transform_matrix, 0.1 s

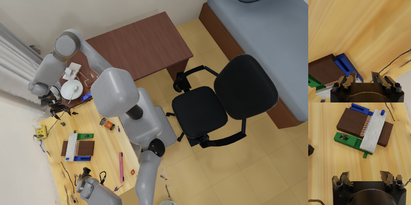R 469 -267 132, 10 38 -92, 99 -6 8, 73. L 488 123 84, 41 -39 -83, 75 66 6, 36. Camera -7 210 1188, -13 -28 -95, -90 43 0
right matrix: 0.028 0.994 0.102 0.469 0.924 -0.065 0.376 -0.267 0.381 0.083 -0.921 0.132; gripper: 0.073
left matrix: -0.520 0.749 0.411 0.488 0.645 0.660 -0.385 0.123 -0.559 0.065 -0.826 0.084; gripper: 0.036

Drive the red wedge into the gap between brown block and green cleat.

right matrix: 0.029 0.994 0.102 0.469 0.924 -0.065 0.376 -0.267 0.381 0.084 -0.921 0.132
left matrix: -0.457 0.826 0.329 0.470 0.737 0.559 -0.379 0.178 -0.497 0.069 -0.865 0.089; gripper: 0.038
